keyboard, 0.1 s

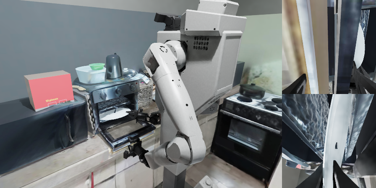R -105 585 1177, -96 -12 24, -14 99 -7, 13. L -80 707 980, -64 -8 77, 6 -100 -6, 71. Camera 708, 0 34 94, 100 0 0

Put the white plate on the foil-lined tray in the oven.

R> a4 f1 w2 e2 l1 x13 L> x1
